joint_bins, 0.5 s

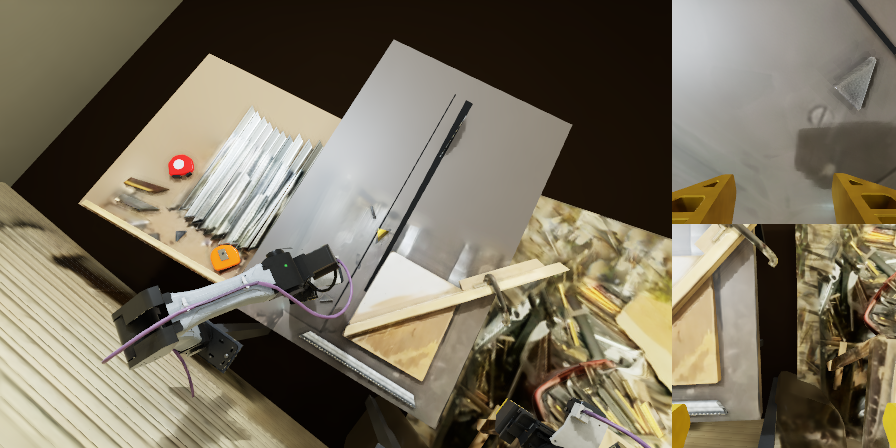R joints -12 77 97 -84 -5 -12, 273 -350 301, 44 0 -90, 3 -100 1, 93. L joints -30 94 62 -52 0 13, 262 156 69, 9 -6 -99, -68 -73 -2, 44. Camera 225 40 1017, 21 14 -97, 55 -83 0

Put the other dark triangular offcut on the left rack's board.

128 128 128 128 128 128 255 113 144 139 128 129 129 120
